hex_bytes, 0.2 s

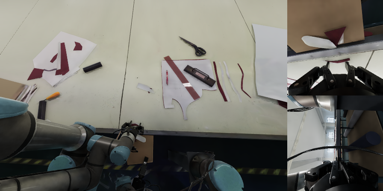R 4 800 -92, 33 0 94, 1 100 0, 5. L -66 783 124, 14 81 57, -97 0 24, 61. Camera 794, -1 92 39, 100 1 0

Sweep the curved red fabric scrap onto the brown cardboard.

800800800800800800FFF8038017FE8008008004FB
